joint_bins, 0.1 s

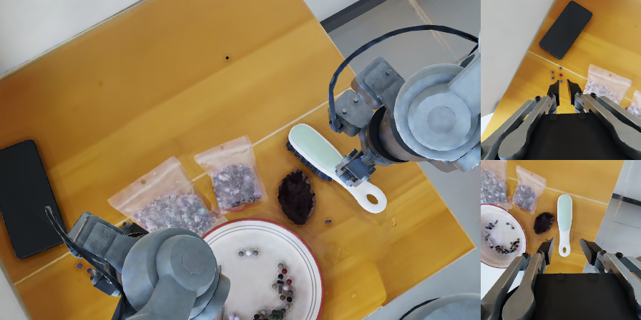R joints 38 36 -104 128 147 0 57, 324 -186 109, 15 -1 -99, -9 -100 0, 53. L joints -8 -55 73 -99 -129 -1 -66, 513 122 62, 41 7 -91, 18 -98 0, 15. Camera 256 143 1139, 18 -22 -96, -77 -63 0

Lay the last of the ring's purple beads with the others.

done
